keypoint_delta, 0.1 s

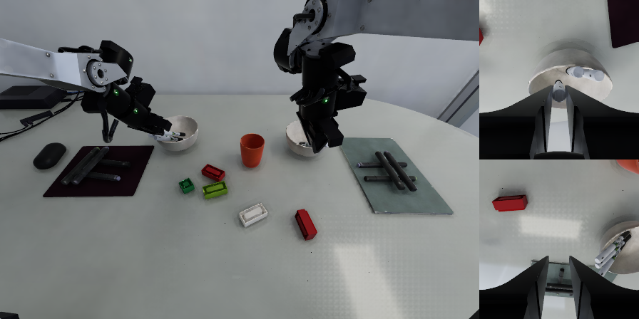R 166 287 326, 21 98 2, -12 1 99, 25. L -223 338 437, 19 86 47, -93 0 37, 13. Camera 463, 0 71 70, 100 0 0

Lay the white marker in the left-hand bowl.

R503500500501500506502499497 L508508504505503489481503500
